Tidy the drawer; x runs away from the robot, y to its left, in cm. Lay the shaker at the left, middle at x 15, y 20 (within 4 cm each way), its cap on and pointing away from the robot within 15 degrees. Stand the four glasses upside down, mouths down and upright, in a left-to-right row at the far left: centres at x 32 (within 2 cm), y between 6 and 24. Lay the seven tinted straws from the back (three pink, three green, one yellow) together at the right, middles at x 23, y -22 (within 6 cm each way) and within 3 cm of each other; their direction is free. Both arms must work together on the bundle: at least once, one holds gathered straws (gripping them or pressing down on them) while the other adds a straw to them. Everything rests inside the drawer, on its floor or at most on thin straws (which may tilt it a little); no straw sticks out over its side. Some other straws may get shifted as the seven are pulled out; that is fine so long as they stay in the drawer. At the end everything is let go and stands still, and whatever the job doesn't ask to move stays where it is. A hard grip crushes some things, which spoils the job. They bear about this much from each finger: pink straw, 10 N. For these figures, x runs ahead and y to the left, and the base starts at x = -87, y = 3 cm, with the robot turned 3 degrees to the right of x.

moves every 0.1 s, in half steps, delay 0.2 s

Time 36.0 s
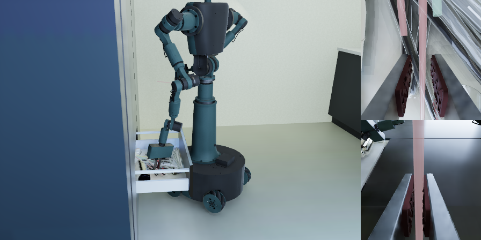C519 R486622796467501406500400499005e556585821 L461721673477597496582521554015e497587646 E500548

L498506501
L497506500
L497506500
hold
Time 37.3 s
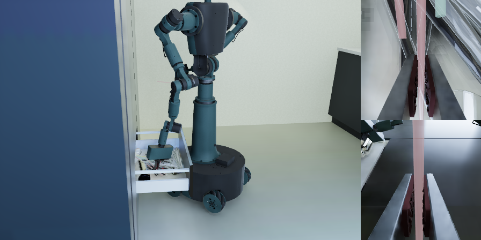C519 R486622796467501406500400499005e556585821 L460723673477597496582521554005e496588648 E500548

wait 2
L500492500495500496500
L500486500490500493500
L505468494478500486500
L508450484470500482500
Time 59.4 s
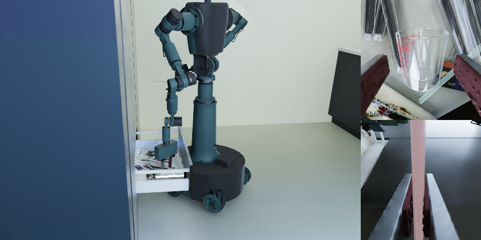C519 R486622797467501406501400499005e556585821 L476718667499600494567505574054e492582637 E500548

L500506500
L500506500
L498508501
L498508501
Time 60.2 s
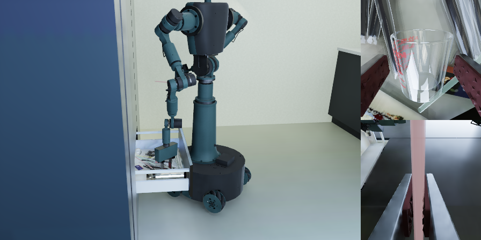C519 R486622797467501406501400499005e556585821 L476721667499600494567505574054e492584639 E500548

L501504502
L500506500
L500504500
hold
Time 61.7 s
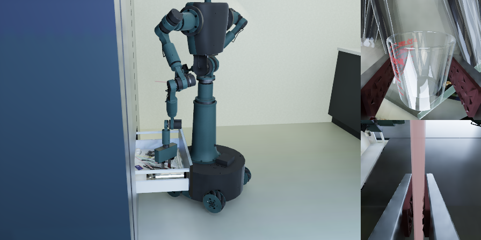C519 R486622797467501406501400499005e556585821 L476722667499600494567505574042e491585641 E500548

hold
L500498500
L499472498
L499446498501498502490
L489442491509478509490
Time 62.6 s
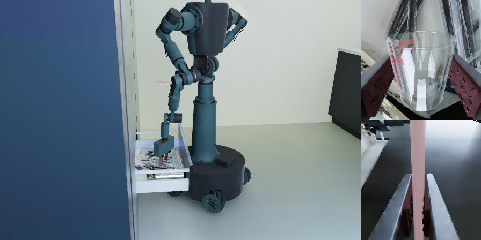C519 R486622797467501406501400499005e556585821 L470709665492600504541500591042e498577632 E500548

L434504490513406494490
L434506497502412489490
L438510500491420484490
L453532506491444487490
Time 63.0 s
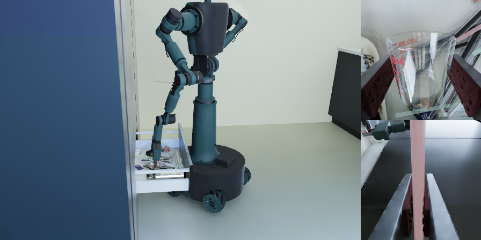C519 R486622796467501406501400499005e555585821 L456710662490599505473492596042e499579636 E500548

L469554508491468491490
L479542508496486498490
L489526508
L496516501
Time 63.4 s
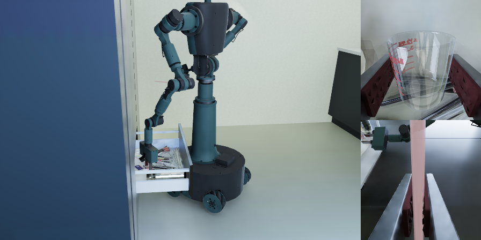C519 R486622796467501406501400499005e555585821 L449719663496600498446500584042e492586645 E500548

L498510501
L498504501
hold
hold
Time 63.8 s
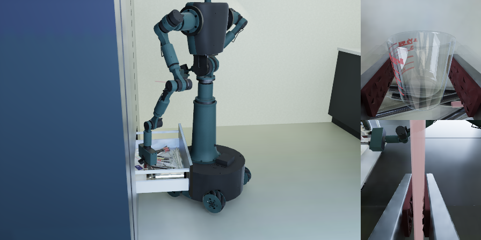C519 R486622797467501406501400499005e556585821 L449721662496600497445500584042e490588648 E500548

hold
L500500503502500499514
L500500500500500500513
L499500498500500500506
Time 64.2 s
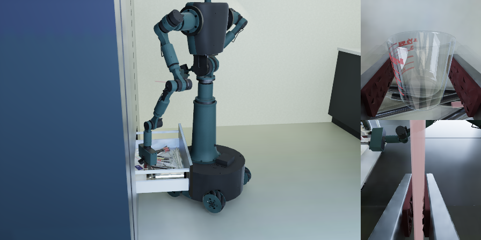C519 R486622797467501406501400499005e556585821 L450722663497600498445500584049e490588648 E500548

hold
hold
hold
L500500500498500501500
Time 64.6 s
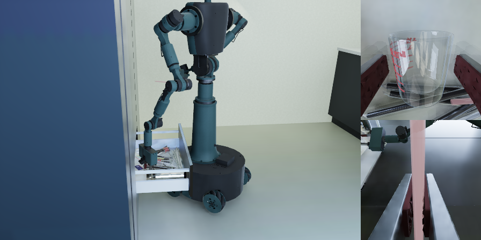C519 R486622797467501406501400499005e556585821 L450722663497600498445500584055e490588648 E500548

hold
L502502499488500511500
L504502502479502519500
L507502507477504523500
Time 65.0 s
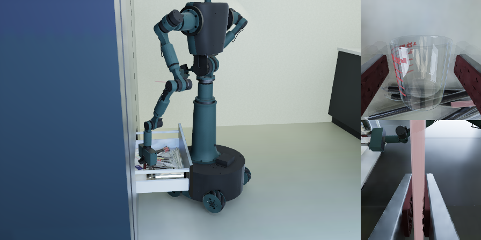C519 R486622797467501406501400499005e556585821 L448721662493600494445501584055e493589652 E500548

L509504509476504525500
L509502509477502523500
L506502513479504522500
L507502507475504523500
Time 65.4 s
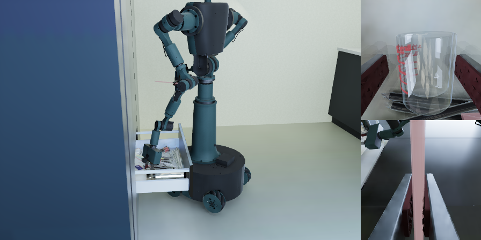C519 R486622797467501406501400499005e556585821 L450722662475594476446507584055e504592668 E500548

L506502508473506524500
L500500510478506521500
L499498508483506514500
L496498508493504507500
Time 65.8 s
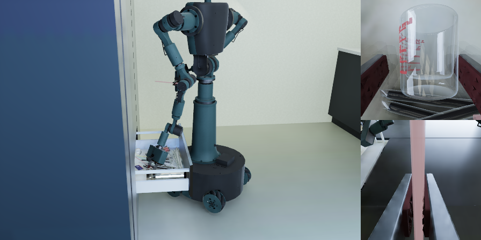C519 R486622797467501406501400499005e556585821 L453723663461583461445512582055e502594677 E500548

L496500508
L501500504
L501498504
L501498504
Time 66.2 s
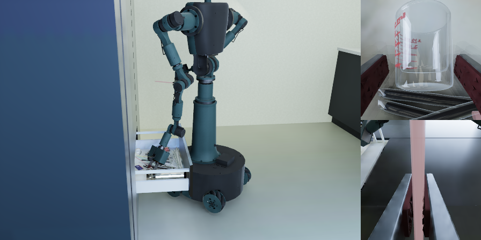C519 R486622797467501406501400499005e556585821 L452723664458581459446514583055e498595679 E500548

L501500504
hold
hold
hold
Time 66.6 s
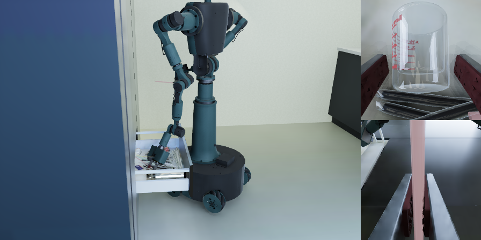C519 R486622797467501406501400499005e556585821 L452723664457581459446513583055e498595679 E500548

hold
L500500500500500500480
L500500500500500500480
L500500500500500500492
L500500500500500500494
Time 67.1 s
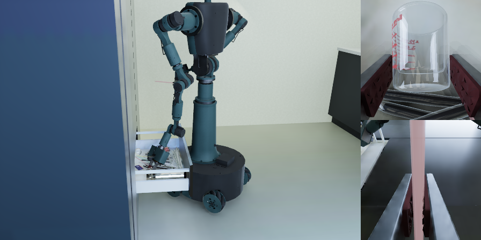C519 R486622797467501406501400499005e556585821 L452723664457581459446513583041e498595679 E500548

L500500500500500500494
L500500500500500500494
L500500500500500500504
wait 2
L502498499
L505472504
L507448507
L515444504499508496500
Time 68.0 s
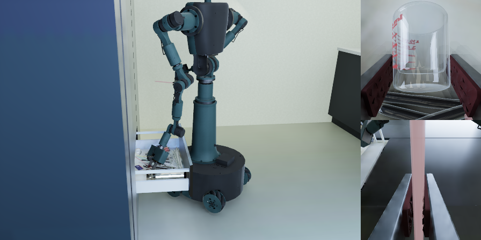C519 R486622797467501406501400499005e556585821 L450720665456580460447513584041e503593678 E500548

L513444505499518491500
L509462506497532490500
L505478507496542488500
L501482504491556484500
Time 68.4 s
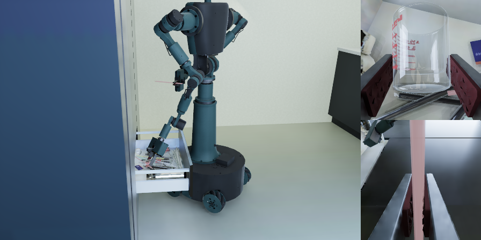C519 R486622797467501406501400499005e556585821 L452709667455582465460517590042e518588674 E500548

L497478502487564485500
L496480498480572485500
L494480495474580487500
L490484485465584488500
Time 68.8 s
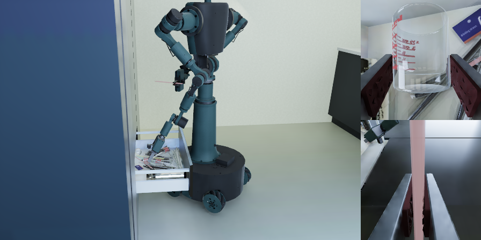C519 R486622797467501406501400499005e556585821 L451705668451585479510529595042e522583664 E500548

L489488481457582489500
L487494475452580488500
L486498470447580488500
L483502463441576486500
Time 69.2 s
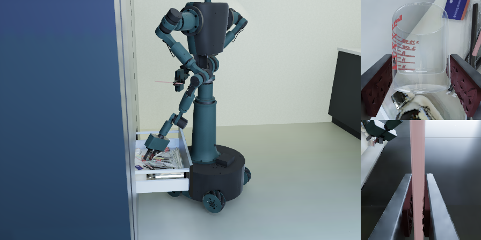C519 R486622797467501406501400499005e556585821 L448702665448584485566550556042e519581653 E500548

L481508457437574484500
L482512454436568479500
L482514451433562479500
L483516456438552478500
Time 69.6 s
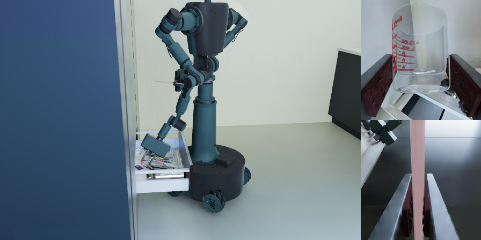C519 R486622797467501406501400499005e556585821 L446704655449582474586549483042e510583648 E500548

L481516457442546477500
L482518464453534479500
L482518468460526482500
L474530467475516489500
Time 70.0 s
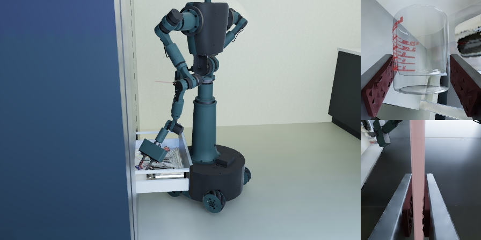C519 R486622797467501406501400499005e556585821 L443708645450576457577516439042e500588652 E500548

L465544464485508493500
L471534476493506497500
L476520490
L487512495
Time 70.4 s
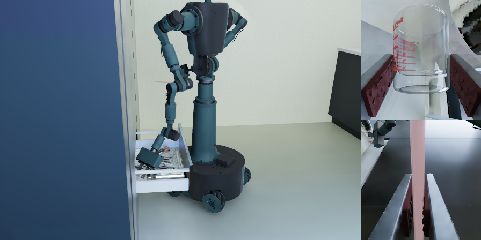C519 R486622797467501406501400499005e556585821 L437716638451572451572502431042e489593659 E500548

L493506497
hold
hold
hold
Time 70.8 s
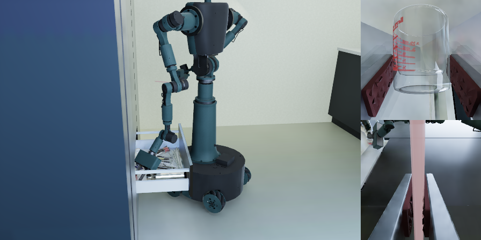C519 R486622797467501406501400499005e556585821 L436717637451572451572502430042e484594662 E500548

hold
L500500500500500500514
L500500500500500500512
hold
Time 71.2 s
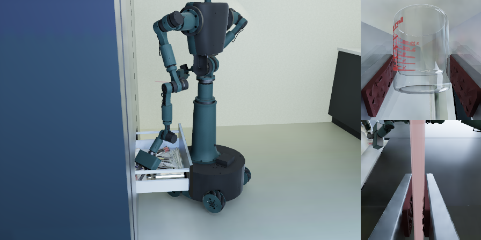C519 R486622797467501406501400499005e556585821 L436717637451572451572502430049e484594662 E500548

hold
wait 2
L505494507
L510486510
L520474518501498502500
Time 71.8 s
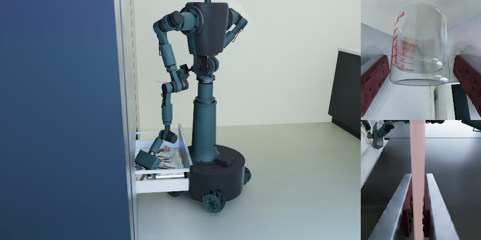C519 R486622797467501406501400499005e556585821 L436717638451572452572502430054e486593660 E500548

L527464528505496504500
L530460532519490516500
L531460544530486525500
L526464550545480532500
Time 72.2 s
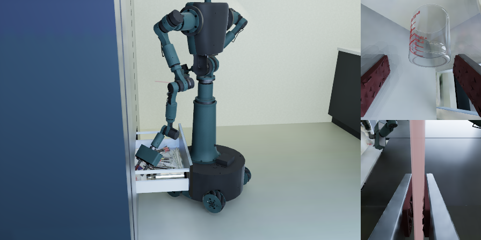C519 R486622797467501406501400499005e556585821 L439710644447572455574512434053e495590655 E500548

L521470557557474538500
L521474561563470536500
L520476567569468535500
L522476573574464528500
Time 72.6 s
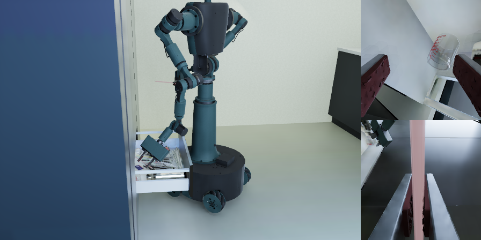C519 R486622797467501406501400499005e556585821 L444703657435571473575556465053e504586648 E500548

L523478577578462523500
L527482586582456515500
L530486594587450509500
L535492598586444497500
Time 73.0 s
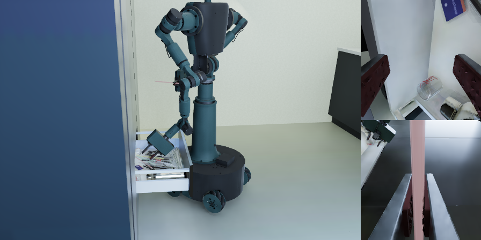C519 R486622797467501406501400499005e556585821 L449698674427568493564571529053e507584647 E500548

L537496604587442487500
L540502604580436478500
L541508603573434468500
L544516604565428461500
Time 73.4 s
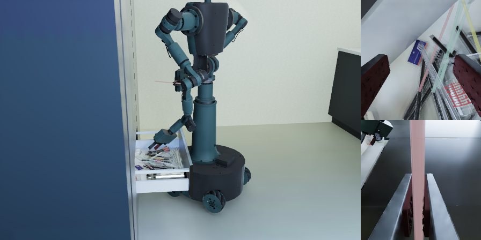C519 R486622797467501406501400499005e556585821 L457697696432573507538527589053e511585650 E500548

L543520599554428455500
L543522595541428451500
L540524587531430451500
L537524577522436455500
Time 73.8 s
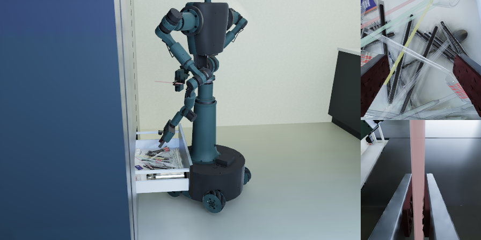C519 R486622797467501406501400499005e556585821 L467702717455589509485482597053e517586662 E500548

L532522566511444457500
L521528554506458467500
L512534541503470476500
L503540525501482487500
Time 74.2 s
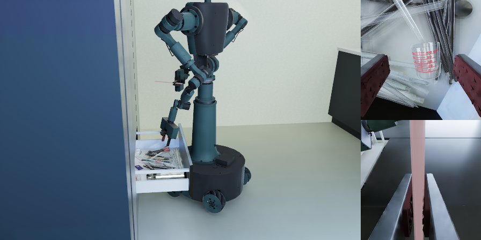C519 R486622797467501406501400499005e556585821 L474707733481598507441483579053e517589678 E500548

L496544512499494496500
L493524507
L497504502
hold
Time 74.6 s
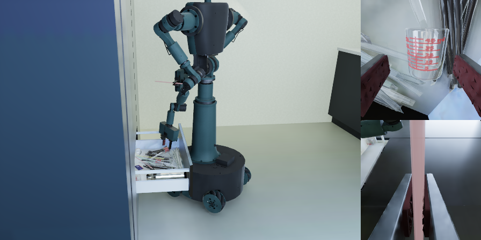C519 R486622797467501406501400499005e556585821 L474715735487599504435488575053e512592686 E500548

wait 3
L500504500
L501506502
L500508500
L498508501
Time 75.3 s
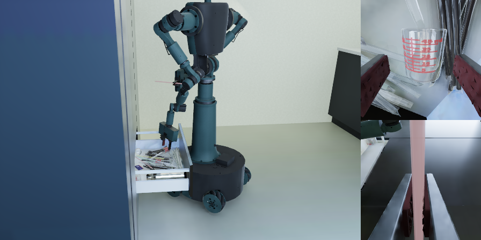C519 R486622797467501406501400499005e556585821 L474715735487599504434488575053e511592687 E500548

L498504501
L500504500
L501506502
L500506503
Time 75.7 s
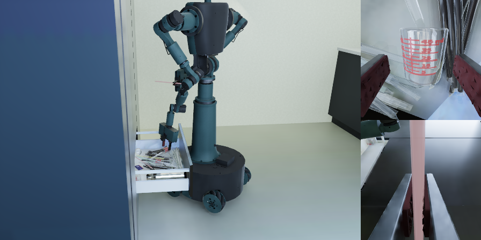C519 R486622797467501406501400499005e556585821 L474717735487599504434488575053e510593687 E500548

L498506501
L498506501
L498506501
L498506501
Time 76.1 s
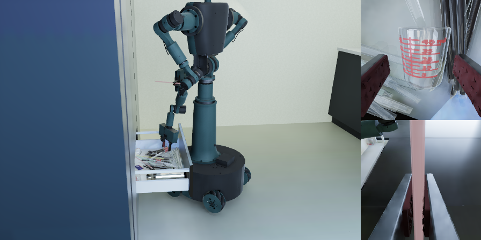C519 R486622797467501406501400499005e556585821 L474718735487599504434488575053e508593688 E500548

L498506501
L498506501
L500504500
L500504500
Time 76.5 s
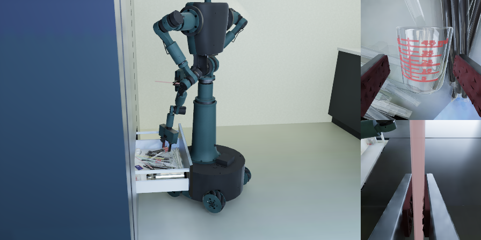C519 R486622797467501406501400499005e556585821 L474720735487599504434488575053e507593689 E500548

L498506501
L497508500
L497504500
L498504501
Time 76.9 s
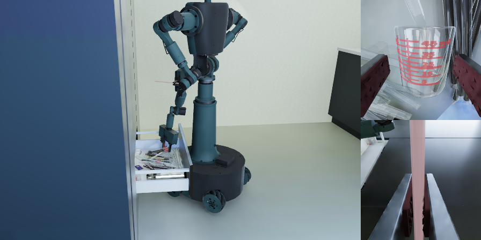C519 R486622797467501406501400499005e556585821 L474721736487599504434488574053e506594690 E500548

L500506500
L498504501
L498504501
L500506500
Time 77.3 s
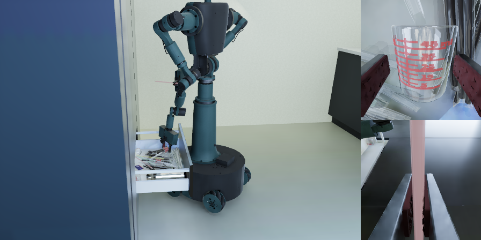C519 R486622797467501406501400499005e556585821 L474722736487599504434488574053e505594691 E500548

hold
hold
hold
hold
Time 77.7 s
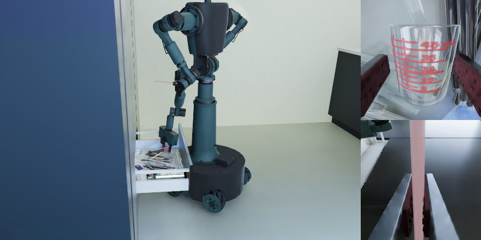C519 R486622797467501406501400499005e556585821 L474722736487599504434488574053e504594691 E500548

L498500501500498500482
L500500500500498500482
L500500500500500500493
L500500500500500500493
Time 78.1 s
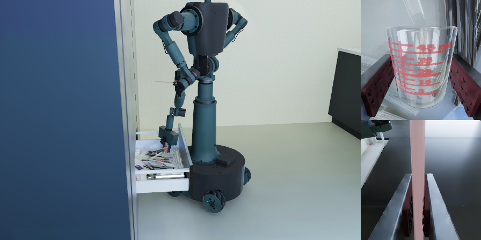C519 R486622797467501406501400499005e556585821 L473722736487599504434488574042e504594691 E500548

L500500500500500500493
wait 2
L500498500
hold
L500478500
L499454498
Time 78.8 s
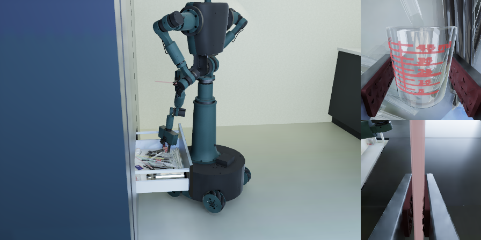C519 R486622797467501406501400499005e556585821 L473722736487599505434488574042e506593690 E500548

L497438482
L497432465
L489456439499502498490
L484480418498504497490
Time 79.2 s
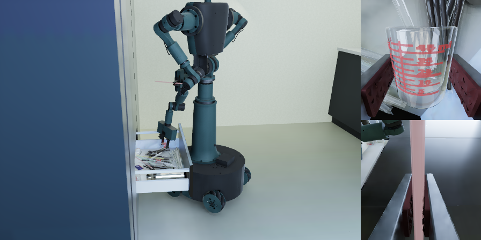C519 R486622797467501406501400499005e556585821 L471709734486599505434487574042e512592683 E500548

L474488398499506496504
L468492386498506494500
L464496376497506492490
L462498375500508493490
